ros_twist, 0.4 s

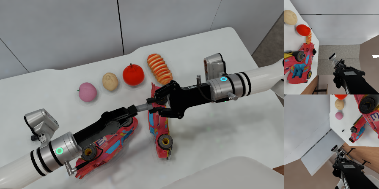R 314 -32 282, 6 100 -6, -71 0 -70, 20. L 313 17 281, 27 -96 0, -1 0 100, 13. Camera 122 48 748, 43 -12 -89, -28 -96 0

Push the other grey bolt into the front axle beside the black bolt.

right_twist: {linear: {x: 0.001, y: 0.000, z: 0.000}, angular: {x: 0.00, y: 0.00, z: 0.00}}
right_gripper: {position: 0.000}
left_twist: {linear: {x: 0.000, y: -0.002, z: 0.002}, angular: {x: -0.01, y: -0.01, z: 0.00}}
left_gripper: {position: 0.033}
